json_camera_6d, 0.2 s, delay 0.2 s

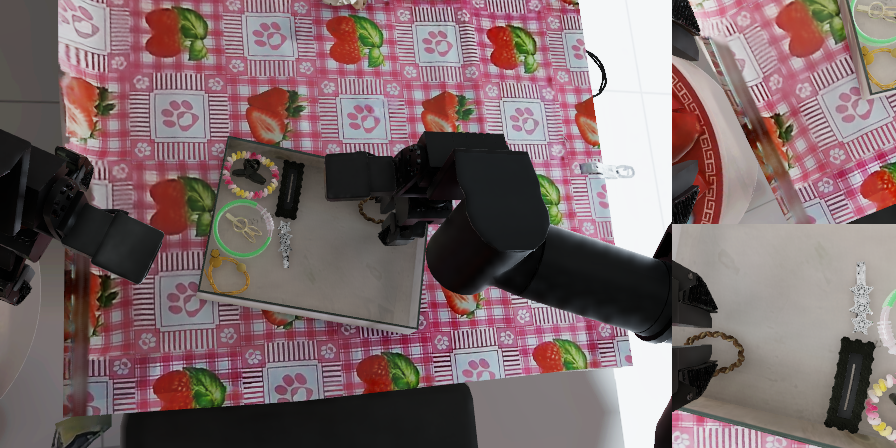R 69 -9 893, -23 23 95, -6 -97 22, 15. L -309 16 716, -23 22 95, -37 88 -30, 82. Camera 858, 23 -22 -95
{"right": {"position": [0.069, -0.009, 0.893], "rotation": [-0.971, 0.009, -0.239, -0.062, -0.974, 0.217], "gripper": 0.015}, "left": {"position": [-0.309, 0.016, 0.716], "rotation": [0.898, 0.421, 0.125, -0.372, 0.880, -0.295], "gripper": 0.082}}

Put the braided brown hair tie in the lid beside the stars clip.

{"right": {"position": [0.066, -0.006, 0.900], "rotation": [-0.971, 0.009, -0.241, -0.064, -0.974, 0.219], "gripper": 0.000}, "left": {"position": [-0.309, 0.016, 0.716], "rotation": [0.898, 0.421, 0.126, -0.371, 0.880, -0.297], "gripper": 0.082}}
